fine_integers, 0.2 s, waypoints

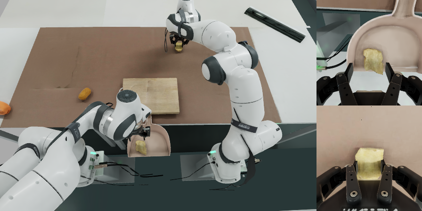R 722 -181 20, 0 -1 -100, -7 -100 1, 47. L 57 83 56, -19 -2 -98, 5 -100 2, 69. Camera -168 -1 920, 43 -3 -90, -2 -100 2
72170,-18148,1982,31347,-1074,20,4676,5736,8327,5648,31053,712,-3042,6903

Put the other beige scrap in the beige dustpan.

69874,-17614,6707,31362,-979,-72,592,14104,11723,7046,31174,1847,-2779,6947
